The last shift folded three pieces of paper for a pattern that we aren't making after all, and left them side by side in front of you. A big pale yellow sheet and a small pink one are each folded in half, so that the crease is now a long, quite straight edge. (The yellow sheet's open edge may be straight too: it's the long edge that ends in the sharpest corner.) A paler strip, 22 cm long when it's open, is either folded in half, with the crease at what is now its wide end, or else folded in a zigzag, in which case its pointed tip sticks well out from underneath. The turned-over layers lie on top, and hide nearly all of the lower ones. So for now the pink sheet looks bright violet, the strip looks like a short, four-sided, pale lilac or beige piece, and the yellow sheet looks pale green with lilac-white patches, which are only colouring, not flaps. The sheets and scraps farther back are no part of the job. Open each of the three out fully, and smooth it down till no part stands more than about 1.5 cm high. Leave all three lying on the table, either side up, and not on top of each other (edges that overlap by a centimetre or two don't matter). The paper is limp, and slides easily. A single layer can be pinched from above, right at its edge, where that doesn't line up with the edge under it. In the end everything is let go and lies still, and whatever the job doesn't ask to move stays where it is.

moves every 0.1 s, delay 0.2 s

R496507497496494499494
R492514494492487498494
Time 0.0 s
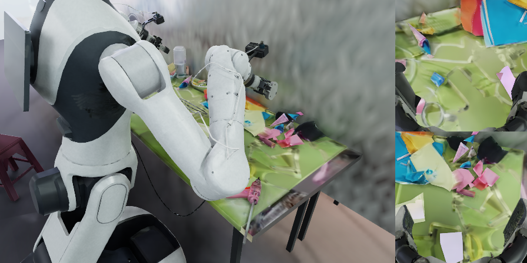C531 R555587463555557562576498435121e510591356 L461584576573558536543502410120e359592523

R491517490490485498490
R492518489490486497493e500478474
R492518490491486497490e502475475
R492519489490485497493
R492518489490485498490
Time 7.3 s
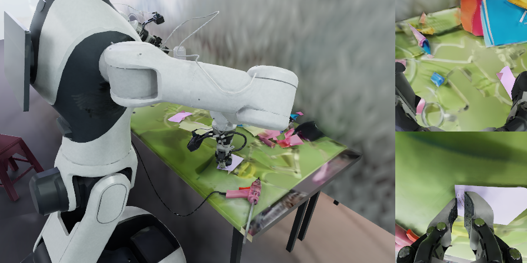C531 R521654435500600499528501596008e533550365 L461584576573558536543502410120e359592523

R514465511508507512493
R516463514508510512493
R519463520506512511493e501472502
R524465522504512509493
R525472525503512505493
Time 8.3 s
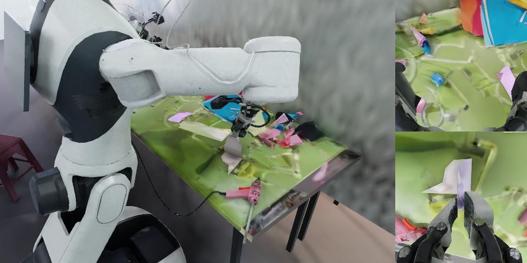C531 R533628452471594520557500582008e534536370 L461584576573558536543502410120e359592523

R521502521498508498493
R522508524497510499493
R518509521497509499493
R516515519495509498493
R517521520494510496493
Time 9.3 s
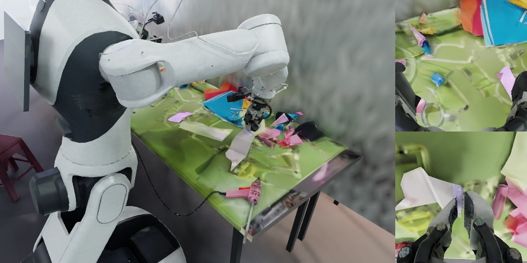C531 R550639474485598515580503560008e535535400 L461584576573558536543502410120e359592523

R503513503496502497493
R504514502496502496493
R501514502496502497493
R501511501496502497493
R502509501497501498493
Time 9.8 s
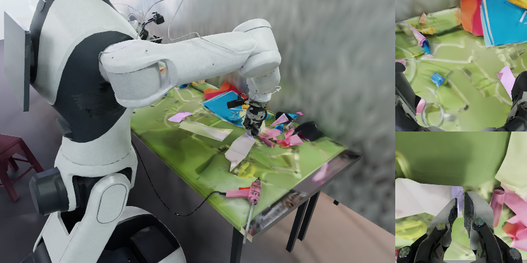C531 R552646476491599509583502556008e533538409 L461584576573558536543502410120e359592523

R501508501498501498493
R501508500498501498493
R500508500497501498493
R501507500497501499493
R501505500
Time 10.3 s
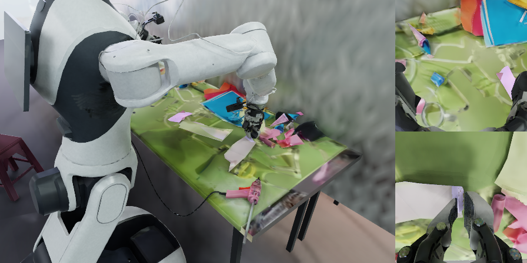C531 R553650477495600505584501554008e532541412 L461584576573558536543502410120e359592523

R501503499
hold
hold
hold
R500501500500500499523 L507510491499502504489
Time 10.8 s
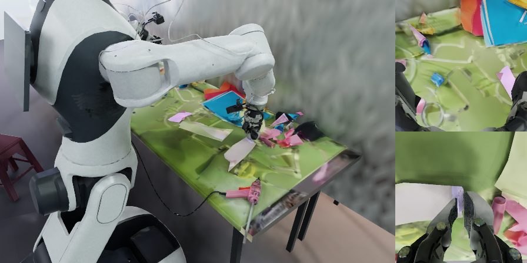C531 R553651477496600503584502554008e532542414 L461584576573558536543502410120e359591524

R500500500500500499523 L514520482498503509489
R500500500500500500518 L517525477497505511492e495477522
R502484499500500500505 L517523477497505511487e494472525
R504470497 L514525480498504512488
R506461498 L516525479498505511492
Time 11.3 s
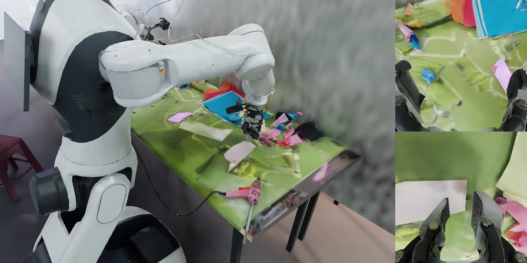C531 R553650476496600503584502554029e532541414 L466591569567567530538503408108e360587529

R504475500 L511514487499503506500e503482516
R507481496505502502531 L511514487498503506488e505480518
R511482489508503504531 L512521484499504510488
R517478487510504504520 L516525478498504511492
R517479487510503505534 L519523477497504510487e529495514
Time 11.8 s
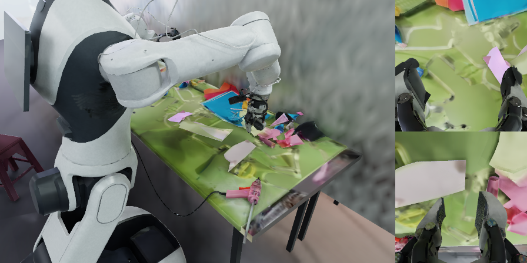C531 R556637473493599508585502552056e533534405 L472603559555580523531506405089e365579538

R518479485510503505531 L519523477497505510488e529492514
R519479485510504504520e504503465 L517523480498505511492
R519478485510504504534e502504466 L518523479497504511486
R518479485510504505531 L518523477497504511487e535497506
R520479485509504504520 L518523478497504510492e533492507
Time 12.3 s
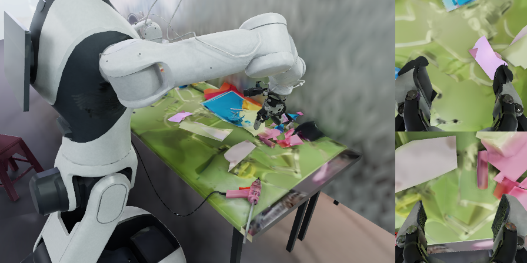C531 R564627465485596525588501548099e535533390 L480615548540590516523507403073e380578542

R513487492506502502505 L517523480498505510487
R506494499 L517524478498505511488
R500498502 L517524478497505511492e537486504
L517523480498504511487
L518523481499504511488
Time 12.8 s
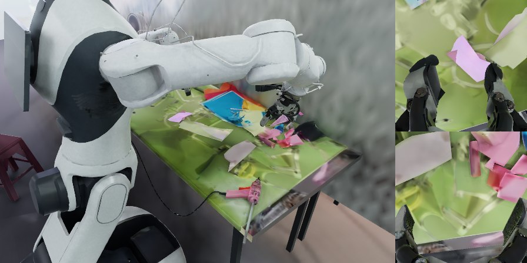C531 R570622461483593533589501545119e535534382 L488628536524597507513504401054e397576543

L516522480498504510492
L510513489499502506500
L508511491499502505488
Re499494503 L508511490499502505488e521487498
Re499494504 L508511489499502505492e521485498
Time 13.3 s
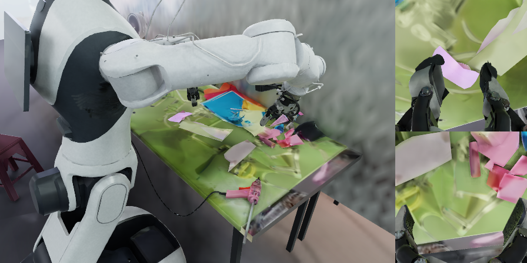C531 R569622462483593533589500546119e535533382 L494637529510599504508503400039e412573542

L506508496500501504500
L505507496500501503500
L504506495500501503500
L504504495500501503500e512486500
L504503496e511483502
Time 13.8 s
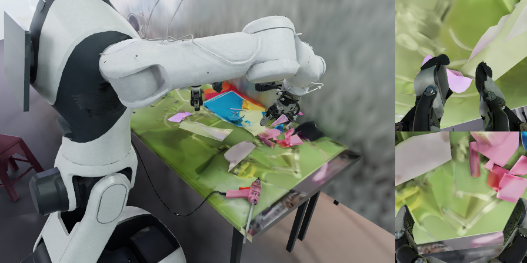C531 R569622462483593533589500546119e535532383 L497641525503600502505502400032e419569540

L503502501501501501500
L503504498500501502500
L503504497e510489498
Re499495503 L502502498e507489500
Re499495503 L501500504
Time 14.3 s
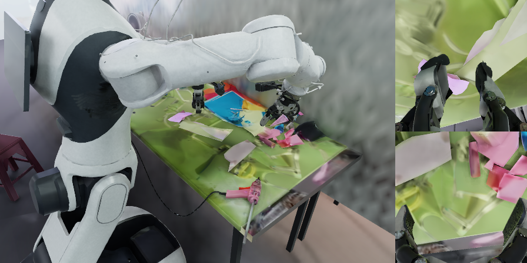C531 R569622462483593533589500546119e535532383 L498643522500600500504500400032e423565539

hold
hold
hold
hold
hold
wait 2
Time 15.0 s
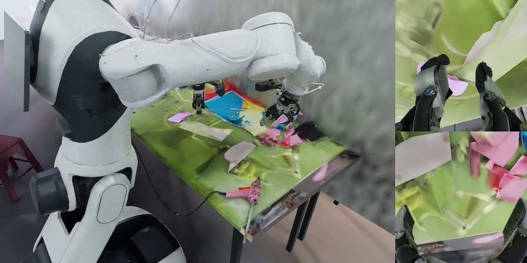C531 R569622462483593533589500546119e535531384 L499643523500600501504501400032e425563539

hold
L501508499
L501514499
L499517498
L499511499e505495499
L499509499e506492499
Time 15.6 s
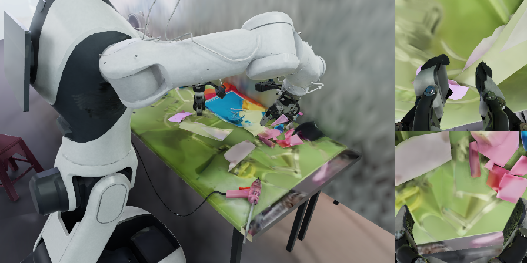C531 R569622462483593533589500546119e535531384 L499647523500600502504502400032e426564539

L500507502
L500508500
L500507499
L499506499
L499506500e504494499
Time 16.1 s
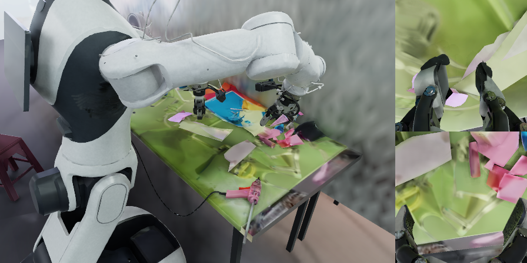C531 R569622462483593533589500546119e535531384 L500651522500600502504502400032e427563538

L499506499e505493499
L500505502
L500503501500500501469
L499501500499500501469
L499501499499500500481
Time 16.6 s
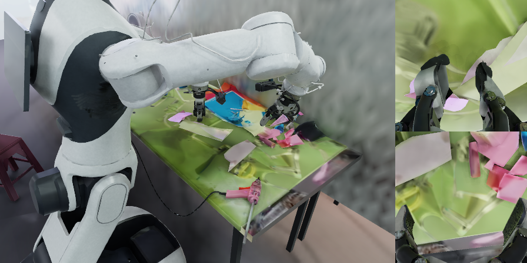C531 R569622462483593533589500546119e535531384 L500653522500600502504502400020e428562538

L499501499500500500494
L499501499500500500494
L498500500500500500494
hold
hold
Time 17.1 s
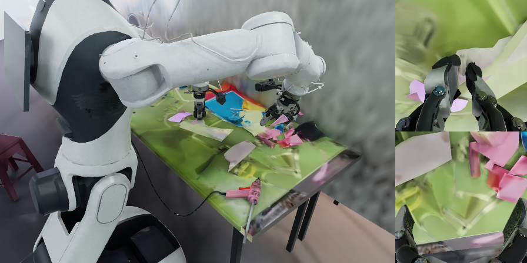C531 R569622462483593533589500546119e535531384 L500653522500600501504501400007e428562537

hold
hold
L499492498498502493494
L498483496496504486494
L495478496495504483494
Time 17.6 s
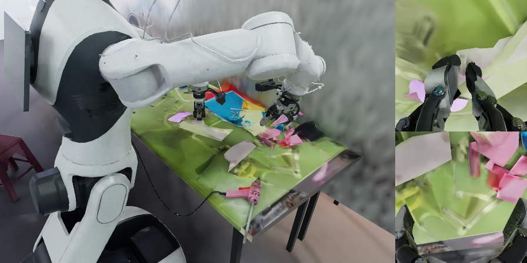C531 R569622462483593533589500546119e535531384 L500652522504600500503500400007e424562540

L495477493495505482494
L493475490496508483494
L491472486497511485494
L489472482498513487494
L488473480498513487494
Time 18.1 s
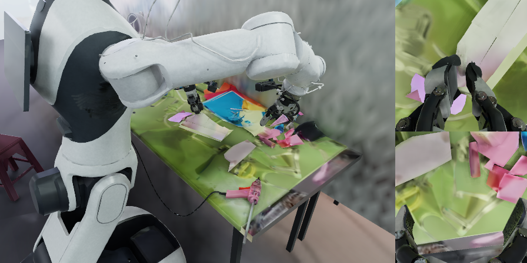C531 R569622462483593533589500546119e535531384 L497641518533594491490494401007e406559549

L487475477499515488494
L484477474500516490494
L483483470501517493494e480500502
L482488469502517494494e485502500
L488494479501510497494
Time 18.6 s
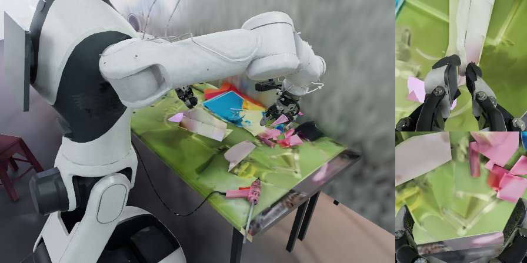C531 R569622462483593533589500546119e535531384 L490629507546587479462498407007e393556552

L487498478502511499494
L484500473504515499494
L488500478502511499494
L489504478503511500494
L486509473505514501494
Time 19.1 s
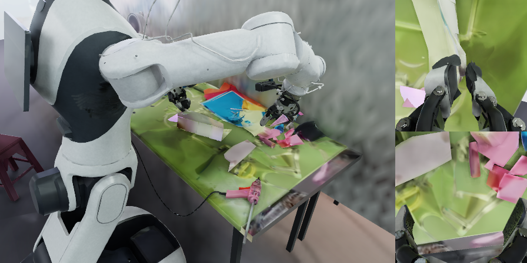C531 R569622462483593533589500546119e535531384 L483628496544586473443503418007e391557552

L487508475504511501494
L489511479505511503494e514510496
L488517478508514506494
L488522475509514508494
L490524478510513508494
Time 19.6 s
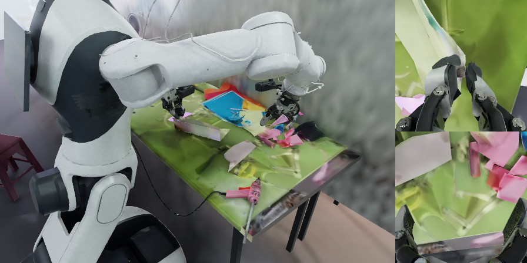C531 R569622462483593533589500546119e535531384 L477634485534591474427508432007e397559551

L495515487506508505494
L497514491506506505494
L497516494508506507494
L497516491507507507494
L499509495504504503494
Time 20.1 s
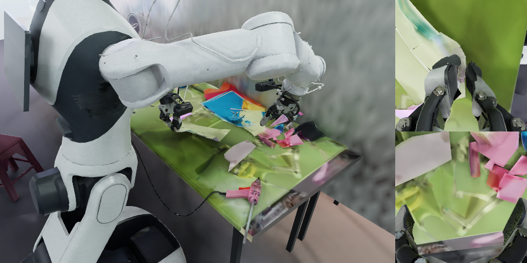C531 R569622462483593533589500546119e535531384 L473643479519597484416507445007e410563547

L499508497503502503494
L499509499504501504494
L499509497504502504494
L499508497503502503494
L499507498503501503494
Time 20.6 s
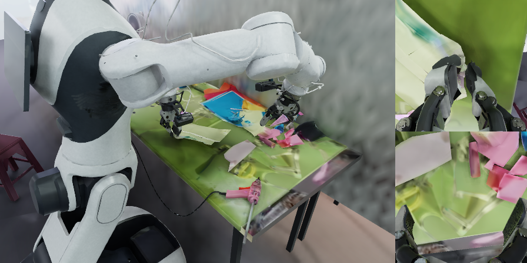C531 R569622462483593533589500546119e535531384 L473648478512599490414505450007e419564543

L499506498503501503494e515493495
L500506498502501503494e515491495
L501505500503502502494
L501504500
hold
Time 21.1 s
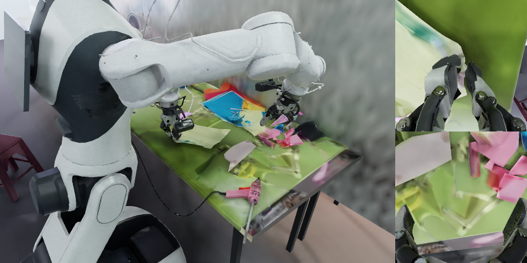C531 R569622462483593533589500546119e535531384 L472651477507600495413503452007e424563540

Le504495499
Le504495499
hold
hold
hold
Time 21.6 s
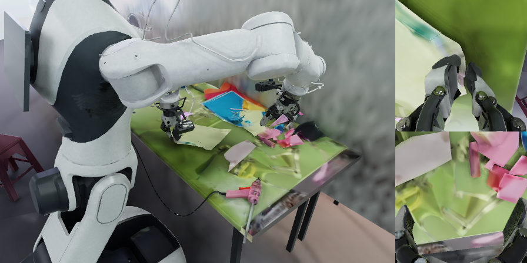C531 R569622462483593533589500546119e535531384 L472651477506600495412503452007e426562539

hold
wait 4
L500500500500500500524
L500500500500500500524
L500500500500500500519
hold
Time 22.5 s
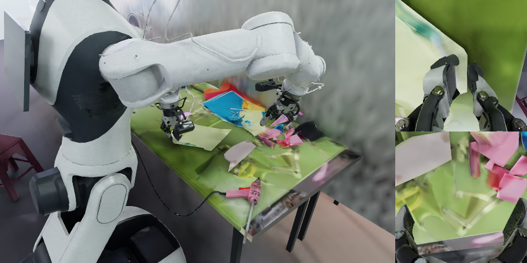C531 R569622462483593533589500546119e535531384 L472651477507600495412503452026e426562539

hold
hold
hold
L501480505
L502460510500502500500
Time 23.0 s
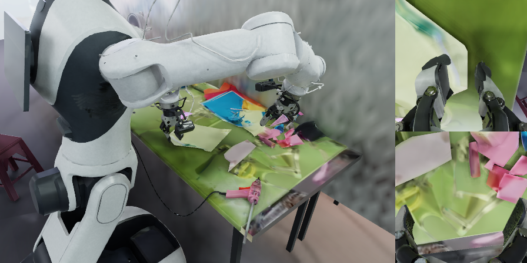C531 R569622462483593533589500546119e535531384 L472651477507600495412503452029e425560540

L507467519501510499500
L508485525502517499500
L508497532502518500500e493479508
L508501536502517500500e492482508
L508502539502517500500
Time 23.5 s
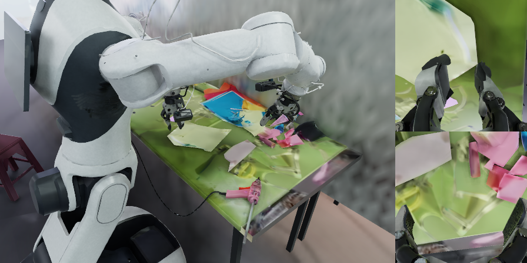C531 R569622462483593533589500546119e535531384 L474640485505600494404503472029e423553544

L508502537502517500500
L508501537502517500500
L507501537502518500500
L507502537502518500500
L507502535501517501500e505469500
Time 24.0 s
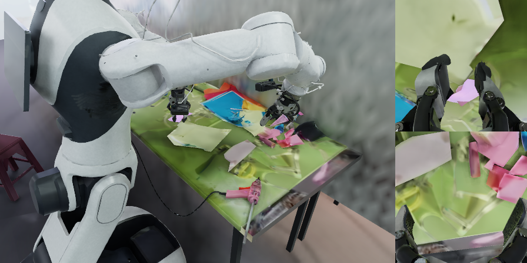C531 R569622462483593533589500546119e535531384 L479641504504600496400504506029e420546546

L507502535501517501500e514454495
L508500543504519500500e513459493
L507500544504519501500
L506501540503518501500
L503500522501509501500
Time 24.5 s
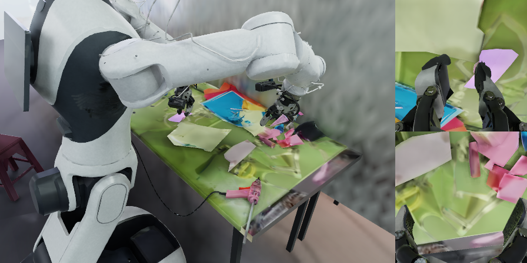C531 R569622462483593533589500546119e535531384 L483642519503600497407504536029e421536545

L503500520501508500500e512480490
L505501520501512500500e516477487
L503500528504511501500
L502500516502506500500
L502500512501505500500
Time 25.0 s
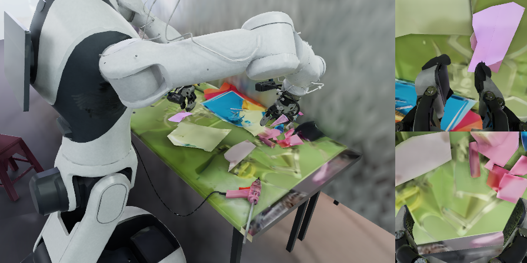C531 R569622462483593533589500546119e535531384 L486643532501600498418502557029e426528542

L502501511500506500500e508493493
L502501512501505500500e508493493
L501500511502504501500
L501500509501504500500
L502500507500503500500
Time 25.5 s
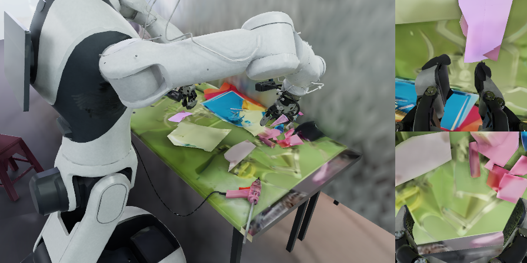C531 R569622462483593533589500546119e535531384 L487643537501600499424501565029e429525539

L501500507500503500500
L502500507501503500500
L501501506501503500500
L501500503
hold
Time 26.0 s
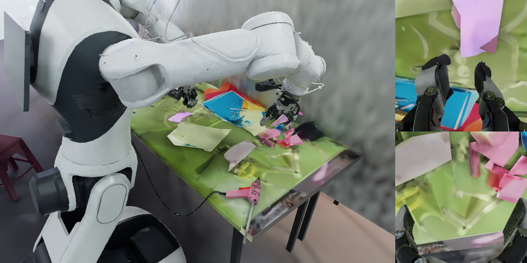C531 R569622462483593533589500546119e535531384 L488643540501600499428501569029e429525539

hold
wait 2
L499509500
L499516500
L499518499
L500512500
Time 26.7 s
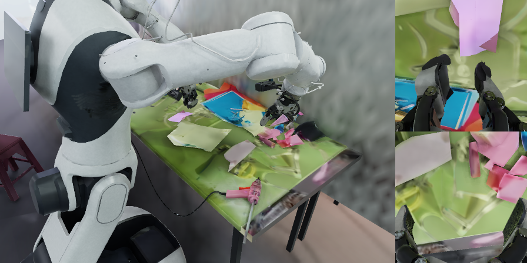C531 R569622462483593533589500546119e535531384 L488646540501600500428501569029e430526539

L500509500
L501509500
L500509500
L500508500
L500506500
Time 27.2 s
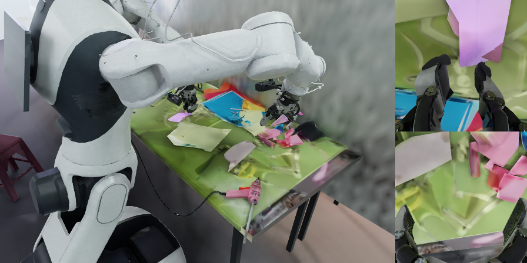C531 R569622462483593533589500546119e535531384 L488651540501600499428501569029e431530538

L500506500
L500506501
L500507501
L500505500500501500471
L500502500500501500471
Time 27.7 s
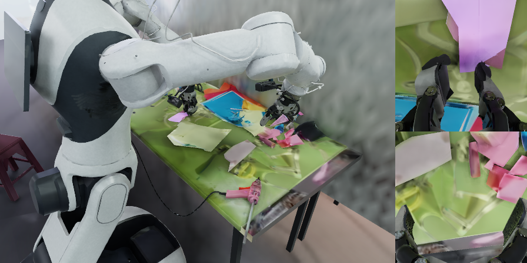C531 R569622462483593533589500546119e535531384 L488653540501600499428501569029e432532538

L500500500500500500482
L501500500500500500493
L501500500500500500493
L500500500500500500493
L500501500
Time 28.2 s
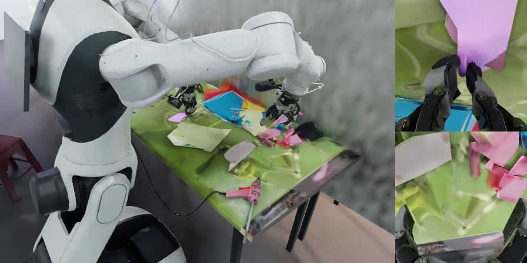C531 R569622462483593533589500546119e535531384 L488654540501600499429501570008e432532539

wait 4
L496487503502498497493
L493475506504497494493
L489470509500497490493
L487473509495497488493
L483479513491496486493
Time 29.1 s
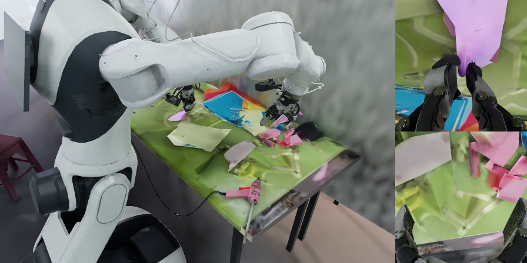C531 R569622462483593533589500546119e535531384 L486647542509600502427506568008e424528542

L482484514490497485493
L477491517489496485493
L476494518489496486493
L475501519488496486493
L476506518488496486493
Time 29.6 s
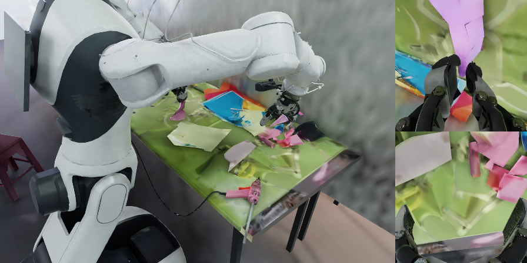C531 R569622462483593533589500546119e535531384 L477640549535592485429537561008e400525551

L476513519489496488493
L480514516490497491493
L484513513492497493493
L491508508496497496493e489513501
L493507506497498498493e493511501
